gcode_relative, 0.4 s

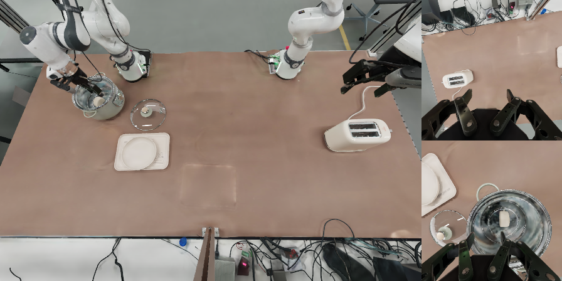R 268 -625 164, 0 5 -100, -42 -91 -4, 66. L 533 448 515, 3 1 -100, -13 -99 -1, 84. Camera 827 29 935, -34 -2 -94, 0 100 -2

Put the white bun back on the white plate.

T1 G91 G1 X-3.3 Y-20.2 Z-19.3 A0.0 B-0.4 C-1.5 S66.0
T2 G91 G1 X0.0 Y0.0 Z0.0 A0.0 B0.0 C0.0 S84.3
